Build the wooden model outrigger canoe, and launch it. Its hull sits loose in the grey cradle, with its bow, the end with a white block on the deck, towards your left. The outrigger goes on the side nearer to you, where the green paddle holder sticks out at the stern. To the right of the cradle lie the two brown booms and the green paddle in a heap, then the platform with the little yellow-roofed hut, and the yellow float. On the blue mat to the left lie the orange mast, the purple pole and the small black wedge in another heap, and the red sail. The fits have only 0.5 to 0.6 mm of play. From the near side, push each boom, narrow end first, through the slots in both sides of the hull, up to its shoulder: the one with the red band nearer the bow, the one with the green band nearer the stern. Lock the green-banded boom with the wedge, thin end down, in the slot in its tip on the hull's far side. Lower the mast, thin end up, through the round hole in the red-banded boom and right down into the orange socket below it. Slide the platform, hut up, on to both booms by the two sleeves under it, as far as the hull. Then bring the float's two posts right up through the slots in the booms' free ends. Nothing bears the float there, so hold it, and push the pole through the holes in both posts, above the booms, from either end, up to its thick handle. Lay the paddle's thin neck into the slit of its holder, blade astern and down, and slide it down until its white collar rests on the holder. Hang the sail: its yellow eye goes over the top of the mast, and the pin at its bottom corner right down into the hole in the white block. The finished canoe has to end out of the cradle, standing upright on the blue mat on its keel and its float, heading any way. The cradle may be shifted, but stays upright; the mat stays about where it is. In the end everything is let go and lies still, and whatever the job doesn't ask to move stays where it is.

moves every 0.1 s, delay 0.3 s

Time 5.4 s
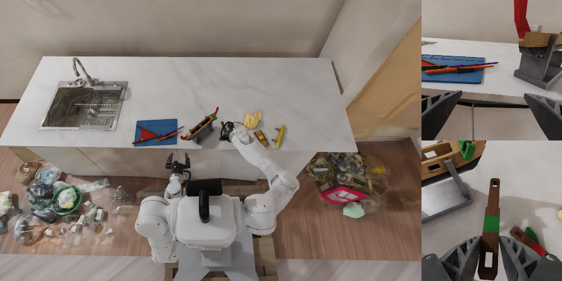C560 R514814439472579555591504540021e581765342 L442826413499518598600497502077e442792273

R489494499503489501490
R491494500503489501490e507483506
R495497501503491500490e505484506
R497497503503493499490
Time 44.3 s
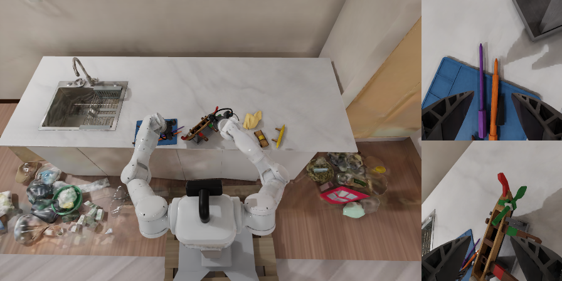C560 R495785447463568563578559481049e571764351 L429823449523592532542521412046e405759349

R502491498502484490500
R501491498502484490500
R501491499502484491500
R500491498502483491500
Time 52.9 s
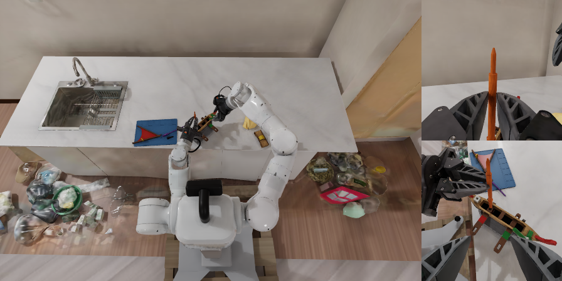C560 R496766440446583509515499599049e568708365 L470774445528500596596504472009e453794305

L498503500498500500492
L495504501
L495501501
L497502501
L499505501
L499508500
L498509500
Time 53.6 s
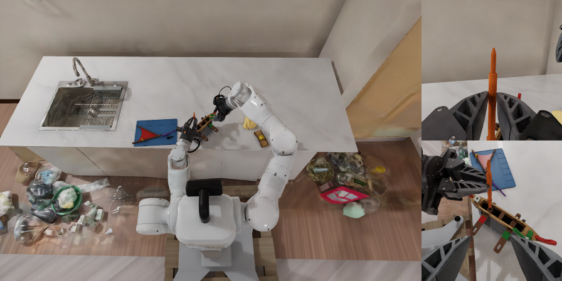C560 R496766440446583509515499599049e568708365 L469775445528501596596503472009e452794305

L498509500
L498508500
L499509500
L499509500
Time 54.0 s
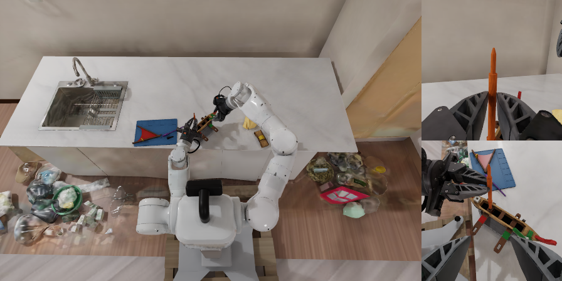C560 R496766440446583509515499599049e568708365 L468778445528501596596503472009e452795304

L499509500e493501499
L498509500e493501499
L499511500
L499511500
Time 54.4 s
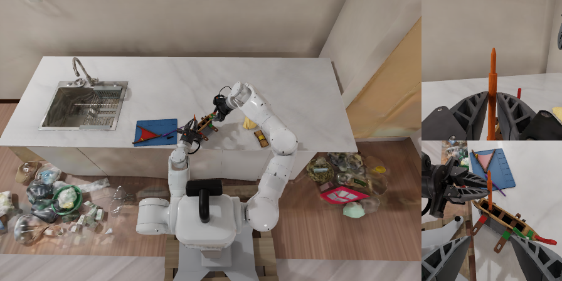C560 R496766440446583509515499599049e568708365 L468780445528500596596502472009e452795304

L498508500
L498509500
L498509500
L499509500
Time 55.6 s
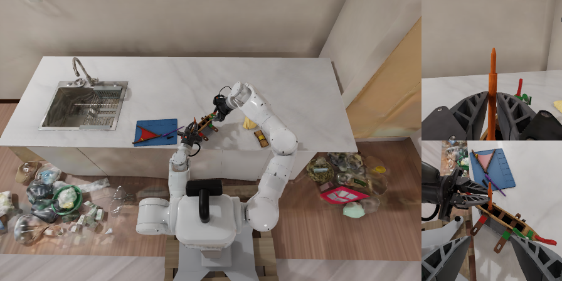C560 R496766440446583509515499599049e569708364 L468788445528501596596503472009e450795303

R495505493508506506486 L498500495500500500512
R493508490511509509500 L497499490
R492510486511509510500 L493499482499501501500
R492510485511509510500 L490498477
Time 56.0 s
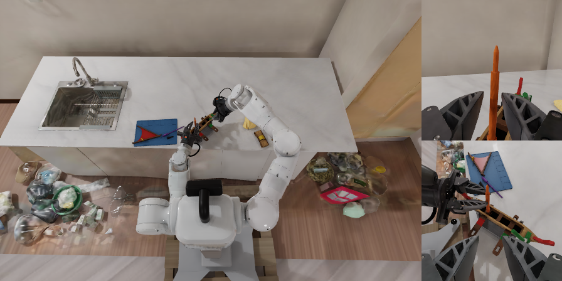C560 R494766440443580519522492597027e575711362 L468788444528502596596503472023e450795301

R491510486512510511500 L484498483495503504522
R491510485512510511500 L481499490492506506522
R491512484512510510500 L476492499491508508512
R491511485512510510500 L475492505490509510500
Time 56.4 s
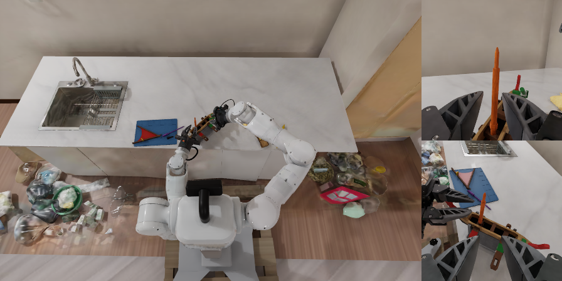C560 R491769436436565542538479590026e587718354 L465790437531507595595504469032e445795298

R490512484511509510500 L474489508490509510500
R491512485511509510500 L474490507489509510500
R491513485511510510500e501529494 L474491508489509510500
R491514485511510510500e497531497 L474491508490509510500
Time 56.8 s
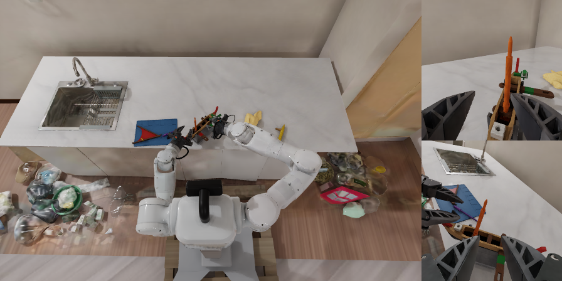C560 R488772432436545562555470578026e593728348 L456789436541527587589509456044e432794304

R489515484511510511500 L475499508490509510500
R487515484511509510500 L475507507489509510500
R487515484510508509500 L477518506489509509500
R488513486509508509500 L479524507490508508500
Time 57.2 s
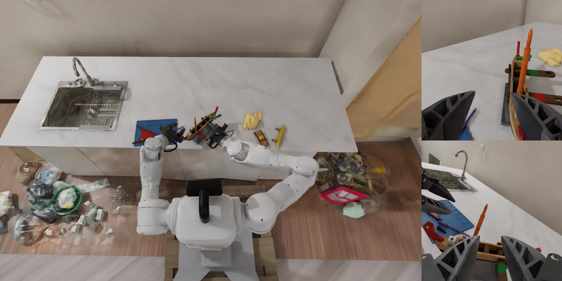C560 R486774428443522579572466561026e592738347 L445788438547546575581512442044e415788316

R491511490506506507500 L485522505492506506500
R491511490506505506500 L485522505492506506500
R493508492508507507500 L483527504491507507500
R492510491506505506500 L483524504492505507500
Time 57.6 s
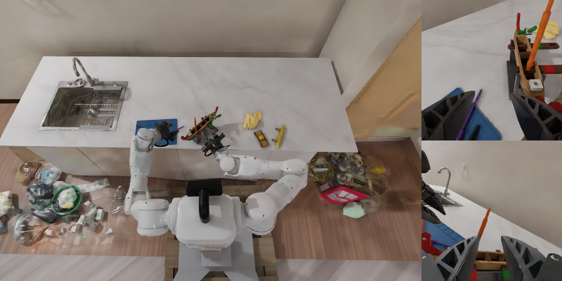C560 R482778424451504587582468548026e586749349 L437797440549562562572511432044e404779324

R493508493504503504500 L484524504492506507500
R496505496504503503500 L484527505491507507500
R496504497503502502500 L483524505492505506500
R497503498 L487519504494505505500
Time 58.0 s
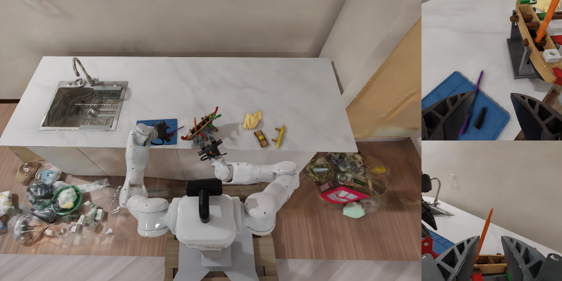C560 R481779421458491590588471538026e581756350 L431808441548573549564509424044e400773331

L490516503494505504500
L493514503495503504500
L494510504496502503500
L496508502497503502500
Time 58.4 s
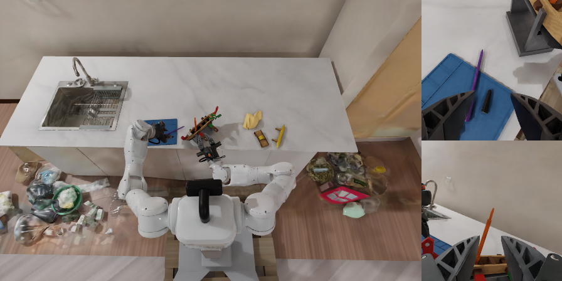C560 R480780420460488591589471535026e578758350 L424818441546581537557505418044e400767338

L497505502498502502500
L499505502498501501500
L500505502498502501500e500490508
L498505502498502502500e500490508
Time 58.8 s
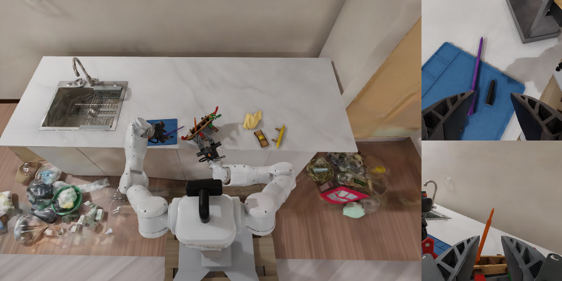C560 R480780420460488591589471535026e578758350 L421822442543584532555503416044e402764343

L494505502498502503500
L497503502
hold
L502499501
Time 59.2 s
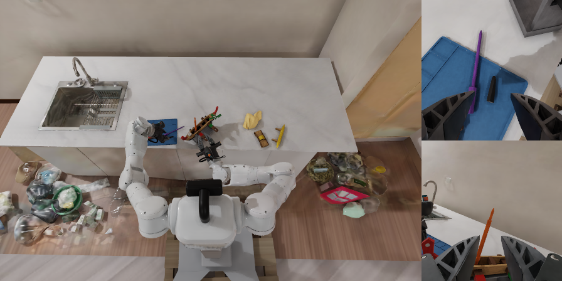C560 R480780420460488591589471535026e578758350 L420824442542586528552502415044e402761345

L503499501
L503499501
L502499501
hold
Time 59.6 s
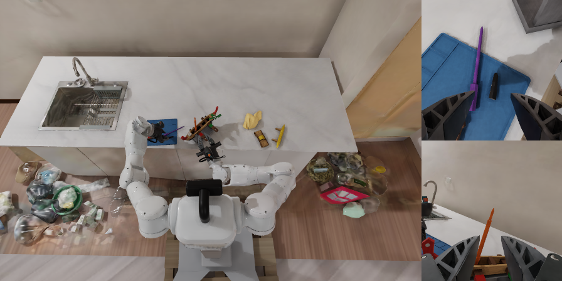C560 R480780420460488591589471535026e578758350 L420825442542586528552501415044e403761346

hold
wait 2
L503504500499497500480
L505508500499493500480
L509514500499491500489
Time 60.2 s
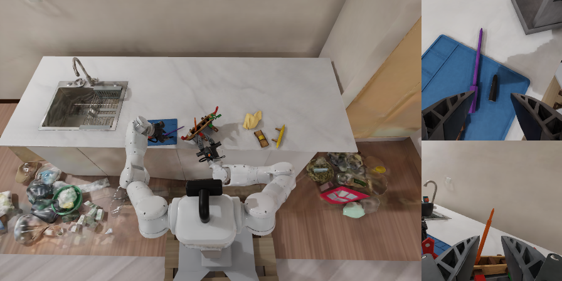C560 R480780420460488591589471535026e578758350 L420824443543586528552502415044e403761346

L511518500499490499500
L511518501499495499500
L509516502
L504510503
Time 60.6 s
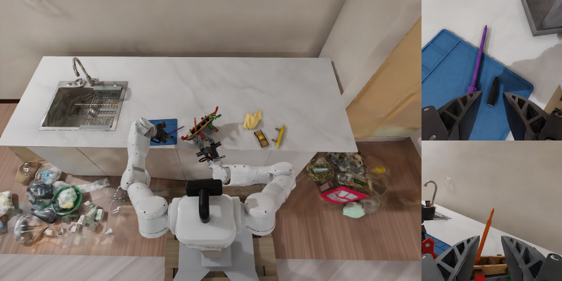C560 R480780420460488591589471535026e578758350 L423829444539587532562501422025e405763345

L501505502
L499503501501499500475
L499502501501499500475
L500502499500500500488
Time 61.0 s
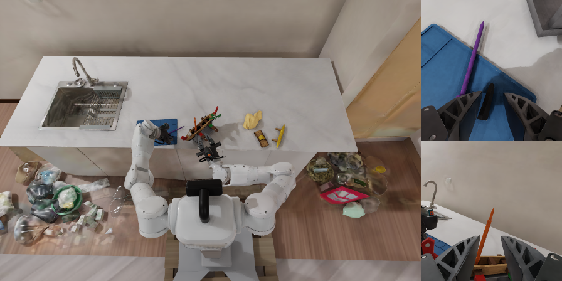C560 R480780420460488591589471535026e578758350 L425833444539587531563500422025e407765346

L499501499499500500495
L499501499499500500495
L499501499500500500495
L499496500
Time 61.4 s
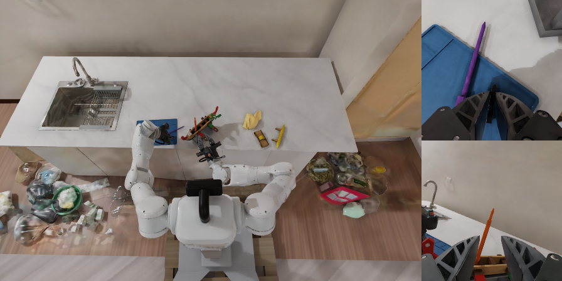C560 R480780420460488591589471535026e578758350 L425833445539586532563500422006e407765346

L499492500
L500484500501502501495
L502479500502505502495
L504481499504511504495
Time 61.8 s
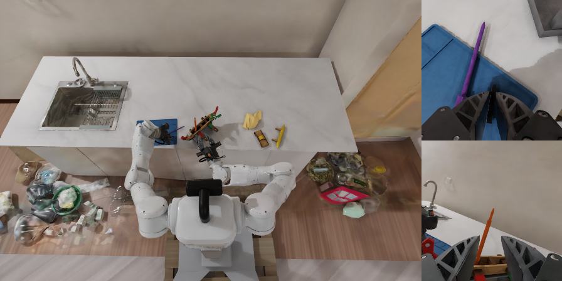C560 R480780420460488591589471535026e578758350 L425832444539587531563500422006e407765346

L505485499506515506495
L506488499507516507495
L506489499507517506495
L506489499507518506495
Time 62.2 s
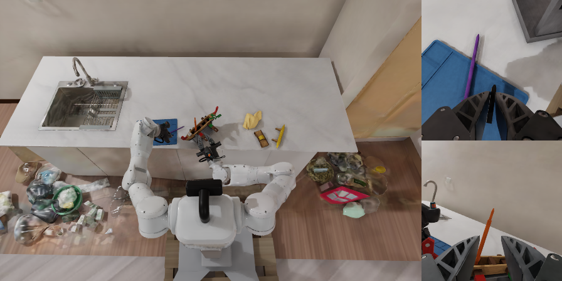C560 R480780420460488591589471535026e578758350 L427826444539587531551507415006e405764345

L505489499507517507495
L506489499507517507495
L506489498507518506495
L506489499506518506495
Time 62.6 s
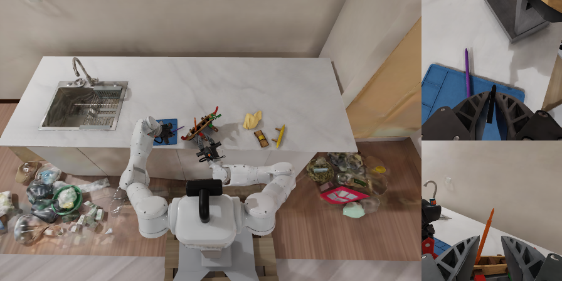C560 R480780420460488591589471535026e578758350 L430822443538588530527520406006e403762345

L506490499506517507495e493489503
L507489499507517506495e492488502
L505489499507518507495
L505489499507517506495
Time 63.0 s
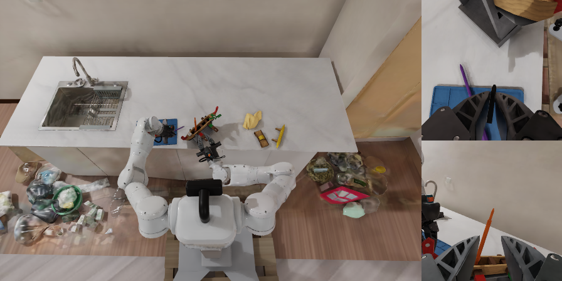C560 R480780420460488591589471535026e578758350 L433818443538588528500530405006e401760345

L506489499506517506495
L505490498506518506495
L506489499507518506495
L505489499507517506495
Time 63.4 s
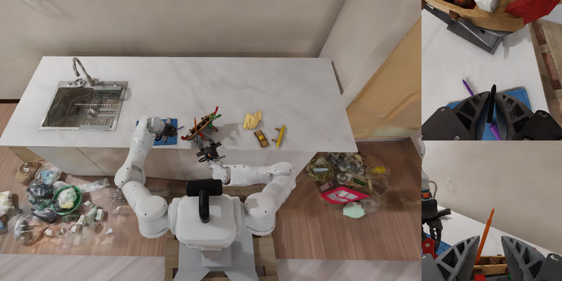C560 R480780420460488591589471535026e578758350 L436814442537589526473537411006e399757346

L506489499506517506495
L506489499506518506495e495487504
L506489499507518506495e495487503
L504489499507517506495
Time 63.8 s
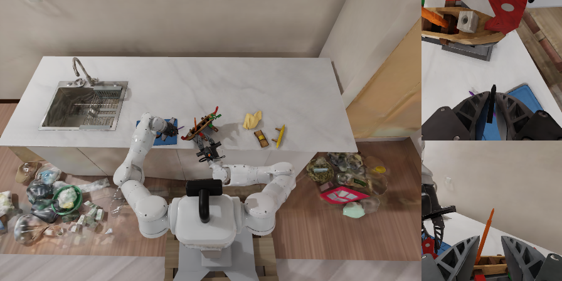C560 R480780420460488591589471535026e578758350 L439811441536590525448541425006e398755346

L506489499506517505495
L506489500506518505495
L507489500507518505495
L508489499507518505495
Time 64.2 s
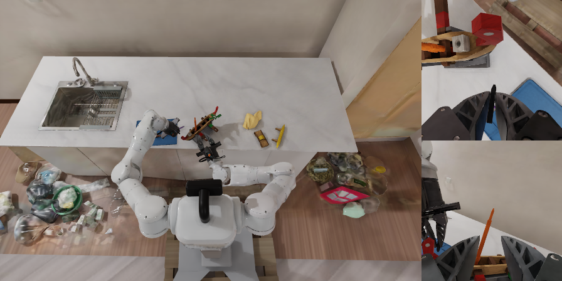C560 R480780420460488591589471535026e578758350 L442807440535591524428542445006e397751347

L507489499506518505495
L506489500506517505495
L508488500506517505495e498487504
L506492500504511503495e498489503
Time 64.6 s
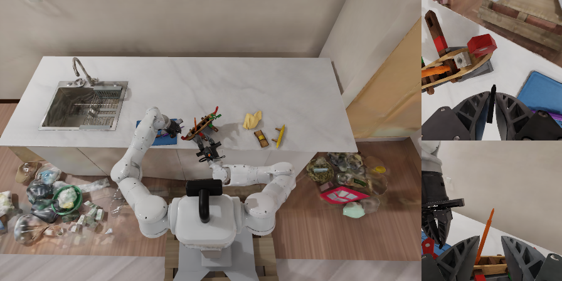C560 R480780420460488591589471535026e578758350 L445803439534591522413540471006e397749349

L499496501502503502495
L497499500
hold
hold
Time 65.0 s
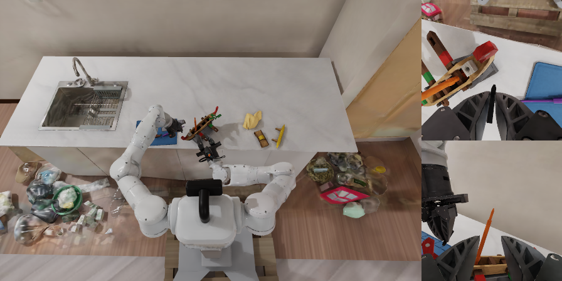C560 R480780420460488591589471535026e578758350 L447801439534592522408537487006e397746350

hold
L502496500502507502495
L505492499505515504495
L509490499506518504495
L507490498506518505495e492439508
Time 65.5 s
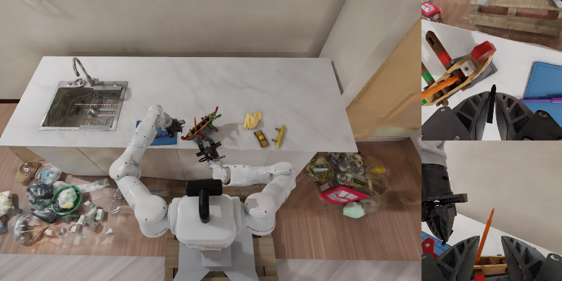C560 R480780420460488591589471535026e578758350 L447800439533592522407536491006e396743350

L499490499506518507495e498438508
L498491499506518508495
L501493499506518507495
L506494498506519505495
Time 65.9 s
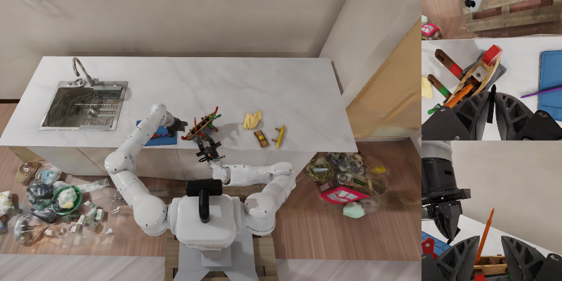C560 R480780420460488591589471535026e578758350 L452797438535591521407532519006e395730352

L505495498506518505495
L507496498505518505495e508483504
L509496498505518505495e510480505
L506495499506518505495
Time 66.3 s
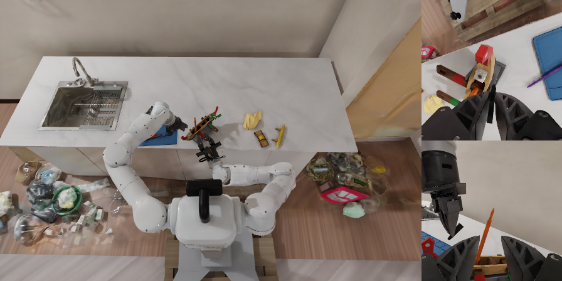C560 R480780420460488591589471535026e578758350 L453795437532593520413521545006e397718354

L505495498506518504495
L507496498505519504495
L508496498505519504495e514480504
L507496499505518504495e514480503
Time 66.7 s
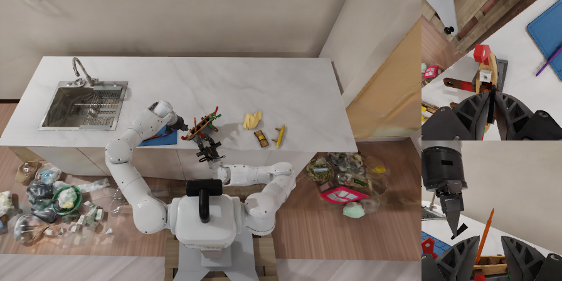C560 R480780420460488591589471535026e578758350 L456793436532593518428511568006e400712355

L503495499506518506495
L505496499506518505495
L507496498505518504495
L507496498505518503495
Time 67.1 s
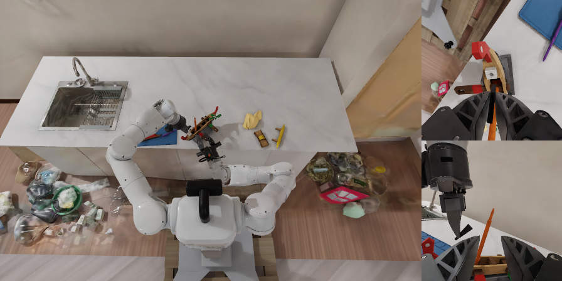C560 R480780420460488591589471535026e578758350 L459792435531594516449502586005e404707357

L507495500506518503495
L507495499506518504495
L507495499505519504495
L507496498505519503495
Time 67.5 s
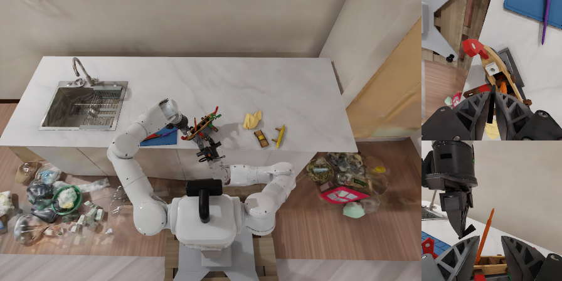C560 R480780420460488591589471535026e578758350 L462791434531594515474493596005e407704358

L506496499505518503495
L507496498505518503495
L508495499505518503495
L507495499505518503495
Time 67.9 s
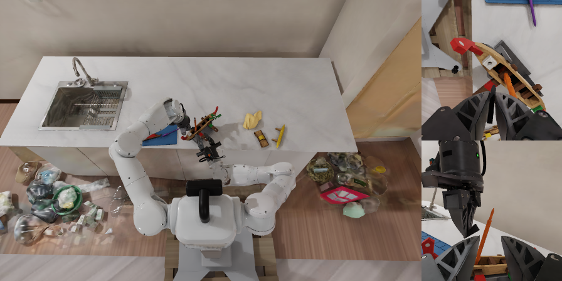C560 R480780420460488591589471535026e578758350 L465789433530594514502485599005e410702358

L507495500505519503495
L507496499505519503495
L507496499506518503495
L507496499505518503495
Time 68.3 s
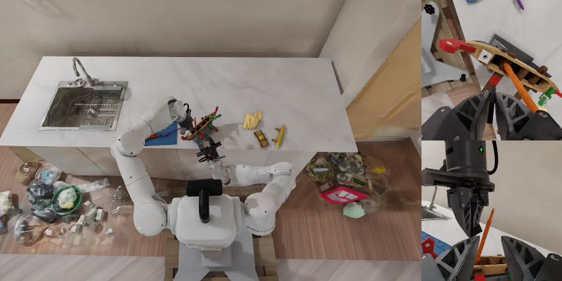C560 R480780420460488591589471535026e578758350 L468788432530595512529479593005e413700359

L509496498505519503495
L508495499505518503495
L508495499505518502495
L507495500505519502495
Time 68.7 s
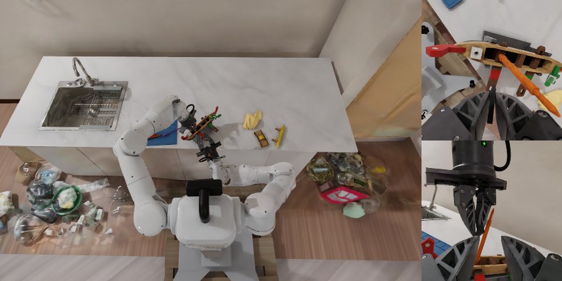C560 R480780420460488591589471535026e578758350 L470787431529595511554475580005e415699360

L508495500505518502495
L508495500505517502495
L506496500503511501495
L506496500503511501495
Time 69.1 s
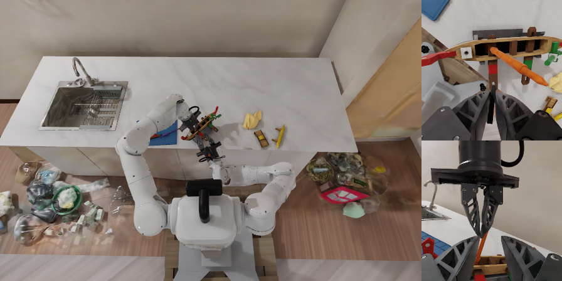C560 R480780420460488591589471535026e578758350 L473786431528596509575472560005e418698360

L507496500504515501495
L506496500503510501495
L504497501502506500495
L504497501502506500495
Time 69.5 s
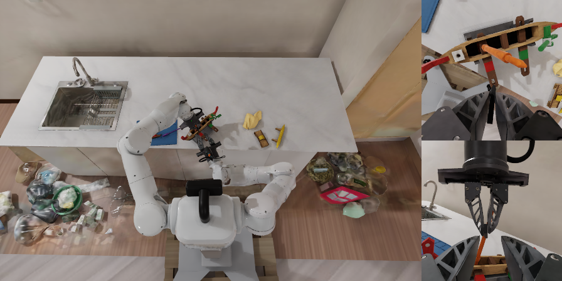C560 R480780420460488591589471535026e578758350 L475785430528596508586472543005e419698361

L504498501501504500495
L503499500
hold
hold
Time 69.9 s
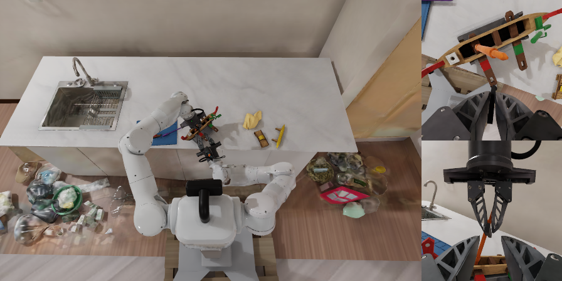C560 R480780420460488591589471535026e578758350 L476784430528596508589471536005e420698361

hold
R498500502501504501500
R496500504502507502500
R492500506502507502500
R492499510502507502500
R493498512502504501500
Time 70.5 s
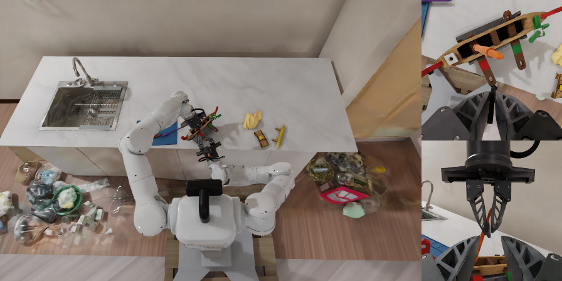C560 R480780421465486593591472530026e575760351 L476784430528596508589471536005e421698361

R494498513e492508499
R497499510e497507497
R500500506
R499501502499500500474
